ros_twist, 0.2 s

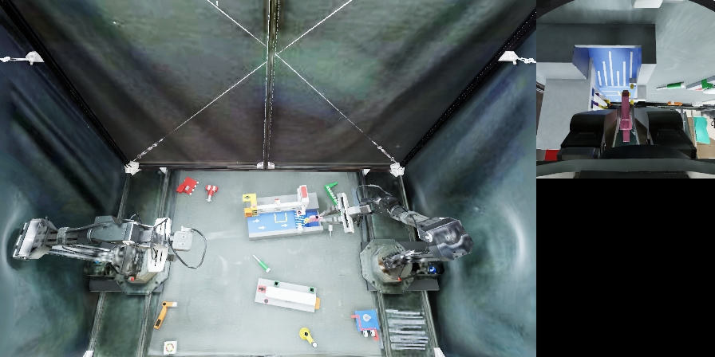R 166 -213 104, -6 85 -52, -100 -9 -2, 7. L 2 282 262, -1 -33 -95, 100 -1 0, 27. Camera -204 28 1219, 43 -3 -90, -1 -100 3

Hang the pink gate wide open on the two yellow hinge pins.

right_twist: {linear: {x: -0.008, y: 0.036, z: 0.003}, angular: {x: 0.00, y: 0.00, z: 0.00}}
right_gripper: {position: 0.000}
left_twist: {linear: {x: 0.000, y: 0.000, z: 0.000}, angular: {x: 0.01, y: 0.01, z: 0.02}}
left_gripper: {position: 0.026}
